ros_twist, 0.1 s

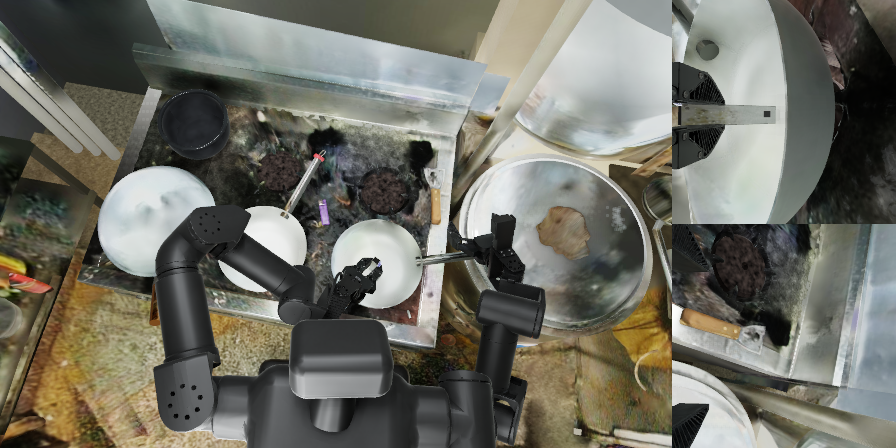R 485 -325 178, 79 23 -56, 27 -96 -1, 108. L 355 -83 93, 58 -40 -71, 56 83 0, 20. Camera 42 0 1327, 33 2 -95, 7 -100 0

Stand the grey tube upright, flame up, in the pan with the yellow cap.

right_twist: {linear: {x: 0.000, y: 0.000, z: 0.000}, angular: {x: 0.00, y: 0.00, z: 0.00}}
right_gripper: {position: 0.108}
left_twist: {linear: {x: 0.000, y: 0.002, z: -0.008}, angular: {x: 0.00, y: 0.00, z: 0.00}}
left_gripper: {position: 0.008}
